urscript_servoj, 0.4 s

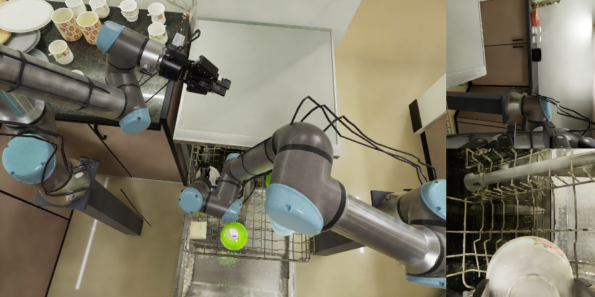R joints 168 -25 92 -159 -122 -12, 137 100 -226, 52 -8 -85, -85 -3 -52, 85. L joints 27 -82 137 -212 -125 -257, 224 52 295, -16 -94 -31, -5 -30 95, 33. Camera -240 19 940, 41 2 -91, 10 -99 2
servoj([2.9373, -0.4316, 1.5997, -2.7674, -2.1271, -0.2112]) # right
rq_move(8) # right
servoj([0.4752, -1.4354, 2.3825, -3.6989, -2.1779, -4.4780]) # left
rq_move(160) # left

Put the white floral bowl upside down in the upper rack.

servoj([2.9355, -0.4039, 1.5842, -2.7810, -2.1261, -0.2120]) # right
rq_move(122) # right
rq_move(162) # left
